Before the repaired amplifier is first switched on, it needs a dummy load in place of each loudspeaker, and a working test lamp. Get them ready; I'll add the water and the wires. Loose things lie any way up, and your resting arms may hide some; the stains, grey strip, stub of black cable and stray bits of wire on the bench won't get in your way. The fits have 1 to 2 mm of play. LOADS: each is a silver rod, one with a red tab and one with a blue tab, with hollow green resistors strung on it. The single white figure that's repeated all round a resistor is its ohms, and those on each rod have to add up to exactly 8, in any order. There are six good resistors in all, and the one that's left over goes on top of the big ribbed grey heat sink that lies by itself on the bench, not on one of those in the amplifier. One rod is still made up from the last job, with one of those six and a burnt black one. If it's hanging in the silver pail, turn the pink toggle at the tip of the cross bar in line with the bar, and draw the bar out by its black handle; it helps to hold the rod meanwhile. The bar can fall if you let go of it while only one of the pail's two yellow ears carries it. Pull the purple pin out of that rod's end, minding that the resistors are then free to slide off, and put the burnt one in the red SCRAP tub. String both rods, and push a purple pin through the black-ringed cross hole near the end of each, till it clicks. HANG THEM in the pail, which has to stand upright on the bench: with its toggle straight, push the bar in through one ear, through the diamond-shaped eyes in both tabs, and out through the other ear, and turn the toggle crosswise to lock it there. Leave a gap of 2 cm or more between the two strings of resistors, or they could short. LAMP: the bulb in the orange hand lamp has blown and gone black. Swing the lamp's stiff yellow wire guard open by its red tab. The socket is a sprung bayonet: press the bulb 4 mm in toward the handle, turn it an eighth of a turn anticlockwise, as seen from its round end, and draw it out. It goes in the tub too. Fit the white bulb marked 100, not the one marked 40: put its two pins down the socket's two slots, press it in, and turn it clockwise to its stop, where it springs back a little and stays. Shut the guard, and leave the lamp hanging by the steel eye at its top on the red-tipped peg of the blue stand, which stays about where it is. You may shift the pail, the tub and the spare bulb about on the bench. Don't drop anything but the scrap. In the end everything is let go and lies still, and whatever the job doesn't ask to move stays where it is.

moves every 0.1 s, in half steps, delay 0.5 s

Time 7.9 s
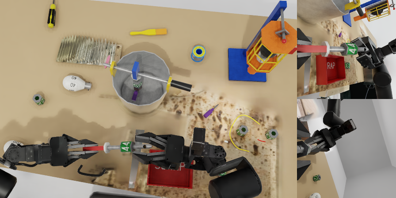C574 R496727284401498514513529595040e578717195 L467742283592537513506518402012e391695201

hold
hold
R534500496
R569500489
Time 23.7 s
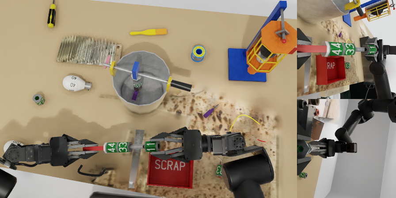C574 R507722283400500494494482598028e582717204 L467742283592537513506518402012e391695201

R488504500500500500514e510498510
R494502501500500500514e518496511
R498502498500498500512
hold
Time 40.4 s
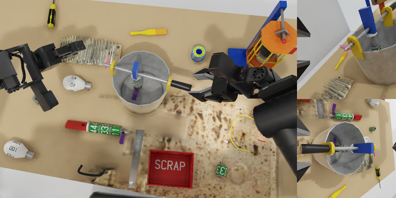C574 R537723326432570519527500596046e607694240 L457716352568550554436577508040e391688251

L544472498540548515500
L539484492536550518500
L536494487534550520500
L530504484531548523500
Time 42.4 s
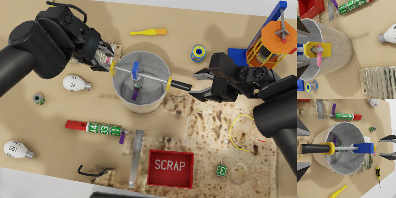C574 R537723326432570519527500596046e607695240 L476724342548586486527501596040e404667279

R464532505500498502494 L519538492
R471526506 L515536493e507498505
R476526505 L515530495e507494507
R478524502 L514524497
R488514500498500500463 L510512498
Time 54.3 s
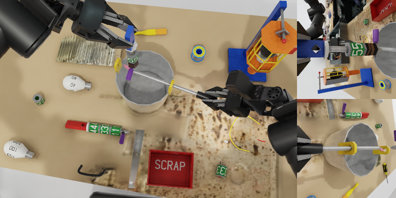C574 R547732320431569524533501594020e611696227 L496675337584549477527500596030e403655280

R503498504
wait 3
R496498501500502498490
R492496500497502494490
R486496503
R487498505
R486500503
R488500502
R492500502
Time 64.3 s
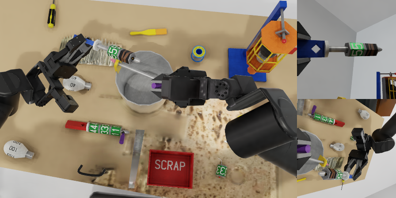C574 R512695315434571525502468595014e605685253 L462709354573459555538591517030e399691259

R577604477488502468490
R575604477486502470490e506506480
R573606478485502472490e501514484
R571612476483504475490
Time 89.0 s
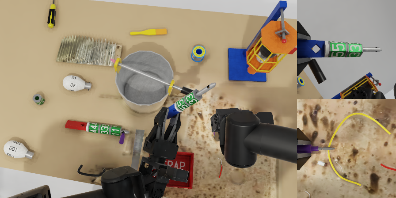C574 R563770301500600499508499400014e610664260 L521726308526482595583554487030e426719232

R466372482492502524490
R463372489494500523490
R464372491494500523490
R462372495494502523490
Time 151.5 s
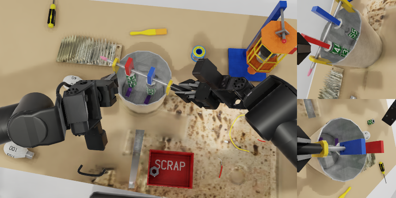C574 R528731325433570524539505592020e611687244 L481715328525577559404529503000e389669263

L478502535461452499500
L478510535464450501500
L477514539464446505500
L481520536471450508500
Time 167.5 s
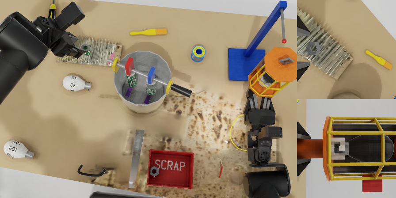C574 R591744336503485599600501497030e589715212 L447751367536591523555500417045e408676277

R471460495503510455490 L559408491496498470467
R466454492504514446490 L581402488498496466487
R468444490502516445490 L596402490499496465500
R471442487500518445490 L595408488498494470500
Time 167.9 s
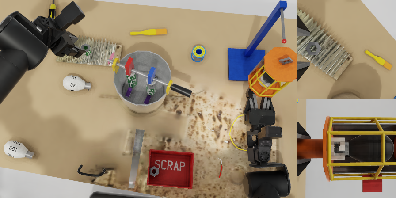C574 R590744336503485599600498496030e590714211 L448749366537590522555498417039e407675277

R472434483498518447490e506492456 L601414483497494472500
R474436481496520448490e498496460 L602412480497494472500
R480434479495522452490 L601416476495494474500
R478434480495522452490 L603416474495494476500e545530514
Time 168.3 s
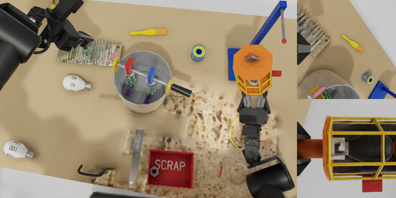C574 R585736335507482598592462487030e594712207 L462731363556580520554483418000e405673277

R479434476493522452490 L604418470494496477500e556530516
R481436475489522455490 L606416467492498477500
R485434474488522458490 L601420466490498481500
R487432474486522460490 L603420462491498483500
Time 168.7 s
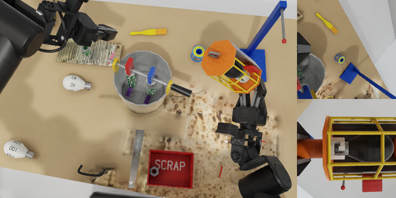C574 R580723332514481597565428476030e596710200 L483713360570568522554469422000e408674278

R491438475486520468490e503502528 L602424458491500485500e569500521
R492444477487516474490e506500531 L601424454489502486500e561488521
R496456480488512478490 L597430455491504494500
R499460482488510480490 L602430448491506496500
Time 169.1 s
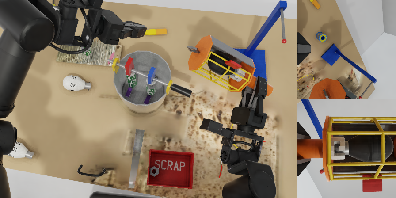C574 R578710327524481595529408474030e596710198 L504696353578559521552458426000e420679282

R503464483489510484490 L592438448491506498500
R505466485489508486490 L584450451492508502500e528454519
R515464481483510485490e500500490 L565468465497506505500e510452519
R518460476479510486490e502498481 L543486478502502508500
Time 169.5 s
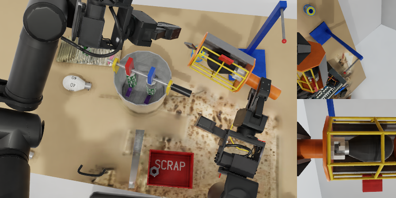C574 R578699322534485593503401483030e598710203 L525680344583553517548448429000e434679287

R527464472480508494490 L522496488
R528468474479504498490 L509500494e485480505
R517478484489504498490 Le481482506
R505486495 L498504502
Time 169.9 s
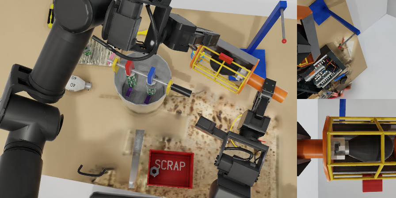C574 R578692319538489592491401492030e600708208 L542668334585552510543443431000e444673290

hold
hold
hold
hold
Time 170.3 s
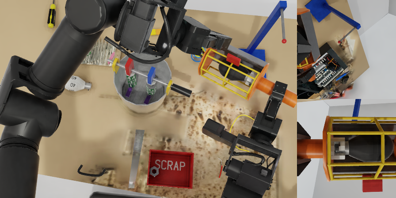C574 R582686314542503591485402511030e604706205 L548666331584554509544444430000e444669292

L525516503
L548532505
L542536496
L524530489500500498500e492504500
L504520481502500498500e467508496
L485516474506500501500
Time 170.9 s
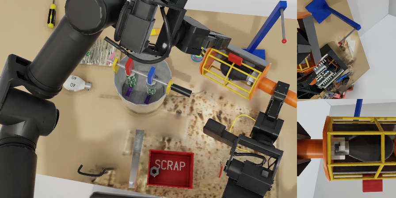C574 R583684313543503590484402511030e604706204 L547666331583555510545445430000e443668292

L479512465507498497500
L476518458507498495500
L472526448509498492500
L467532445511498492500e440558463
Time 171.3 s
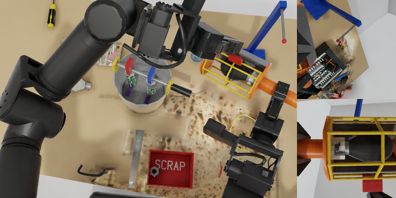C574 R583684313543503590484402511030e604706204 L555672331584553510544444430000e446670291

L471542443511498492500e440560454
L475548444513498491500
L480556447513498491500
L483560452513498491500
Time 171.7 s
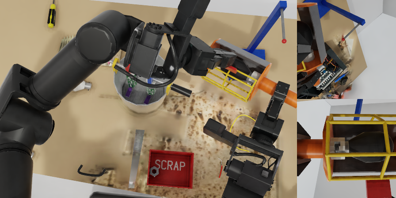C574 R583685313543503590484402511030e604706204 L551674324585550515543447427000e438677288

L490566457513498491500
L495572462510498490500
L502578469510498490500
L506580477511496492500
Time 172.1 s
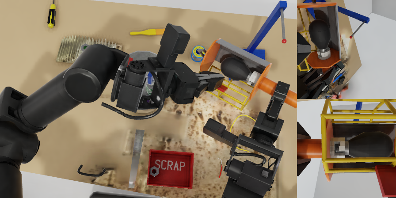C574 R583685313543503590484402511030e604706204 L546681314588542522542452423000e427689279

L513578485511498492500
L519578494511498492500
L523576506511496492500e520536453
L529572511511496492500e531534459
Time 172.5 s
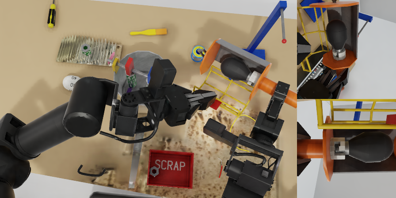C574 R583685313543503590484402511030e604706204 L544693307591532528540458419000e420700266

L525556514507498495500
L519542513504498497500
L515528515503498495500
L515526513503498495500
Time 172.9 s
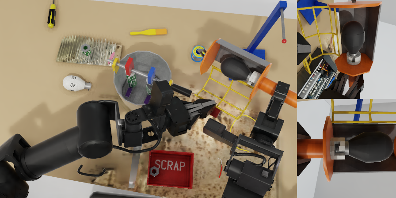C574 R583685313543503590484402511030e604706204 L547707307592522533539465415000e419707256

L494512499
L472498481
L477494486
L491500496
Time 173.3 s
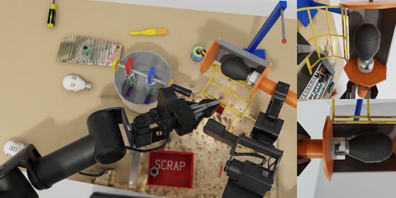C574 R583685313543503590484402511030e604706204 L552716310592515536539468414000e424712251

hold
hold
hold
hold
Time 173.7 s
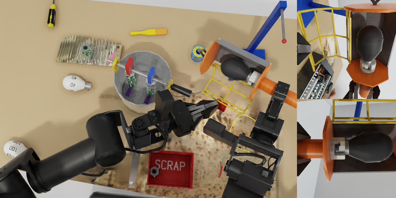C574 R583685313543503590484402511030e604706204 L550717309592513537539469413000e423712250

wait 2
L473498489497500496540
L447494478495498493540
L452492481479492477540
L471488487465488464531
L485490495460488459519
L490484502461490455509
L495482507463492454500
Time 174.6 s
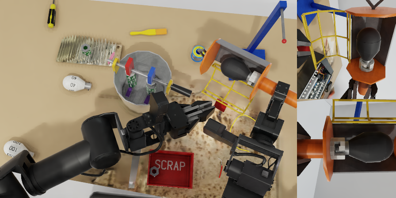C574 R583684313543503590484402511030e604706204 L546717308592512537539467414019e420712247

L500480512465492454500
L505474517464494452500e555524457
L508474519464496452500e558522462
L510472522466498451500
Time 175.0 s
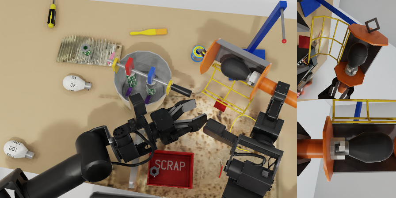C574 R583684313543503590484402511030e604706204 L540713306590497543531437429058e418715236

L515470524468498451500
L517470527471500457500
L519472525474504462500
L517476523483504473500e524500528
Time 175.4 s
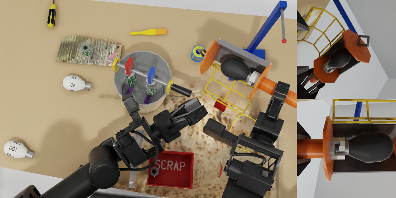C574 R583684313543503590484402511030e604706204 L541707308584478549507414450059e427719228

L516478521490504480500e511496539
L514488510498504490500
L507496503
hold
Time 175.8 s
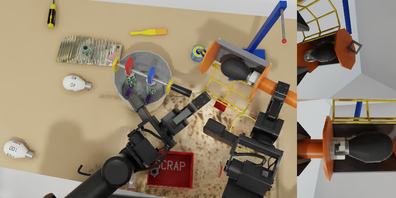C574 R583684313543503590484402511030e604706204 L544701313574463556475407472059e438722225

hold
hold
L519488515
L536480528
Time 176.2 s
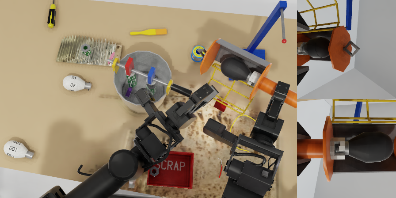C574 R583684313543503590484402511030e604706204 L546698316571458557464409479059e442722230

L538476529
L534480526e514490550
L529482523e506488554
L530482517
L526486517
L524486518
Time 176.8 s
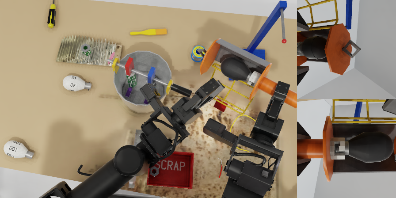C574 R583684313543503590484402511030e604706204 L550695320570458557463409478060e445721233

L512492512500500500460e500490531
L505498503500500500460e490492522
L504500497502500502460
L502500498500500500460
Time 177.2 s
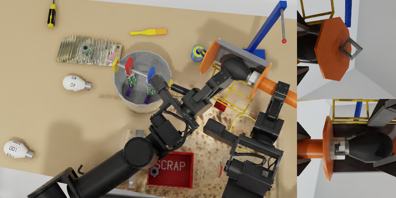C574 R583684313543503590484402511030e604706204 L556692324570458557463410478060e448719241

L502500498500502500460
L509498494
L514496489
L514498489
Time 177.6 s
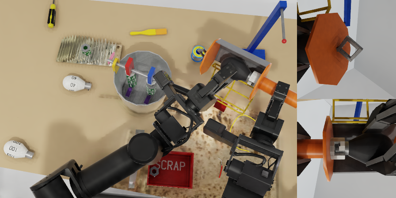C574 R583684313543503590484402511030e604706204 L558690326570458557463410478050e449718245

L509500492e496496511
L505500495e494496511
L505500495
L505500495
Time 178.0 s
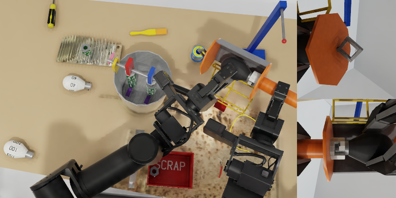C574 R583684313543503590484402511030e604706204 L559690326570458557463410479050e450718245

L505500495
L505500495
L503500495
L503500495
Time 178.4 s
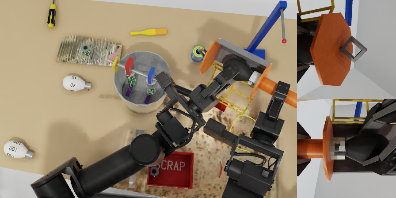C574 R583684313543503590484402511030e604706204 L559690326570457558463410478050e449717247

L503500495
L503500495
L503500495
L503500495
L503500495
L504500497484504511490
L504502497469508520490
L501498494460510524490
L501498494454510527490e481490526
L501496494454510527490e488482541
L503494495457512529490
L503494495459512528490
L503492495460512526490
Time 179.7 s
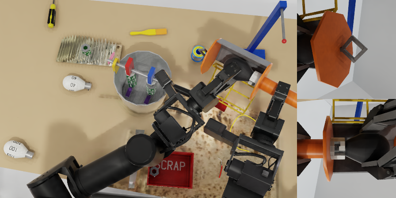C574 R584685313544503590484402511030e604706204 L560691326576475560473404495050e447717248

R500496500 L506492497469508520490e513464557
R502496500 L506492497478506514490e504464554
L500494500495504505490
L494496503505502495490
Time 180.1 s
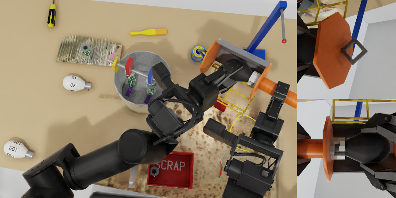C574 R583685313543503590484402511030e604706204 L560692326581514557496405530050e446714255

L485502509505500495490
L476506515503498495490e465492511
L475504519e462488513
L472504522504498499490
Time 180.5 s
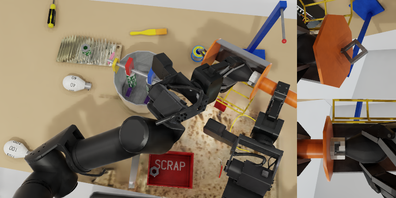C574 R583685313543503590484402511030e604706204 L560691326580536548511413548050e448708264

R504498499 L481500516
L488500510
L495498507
L495498507
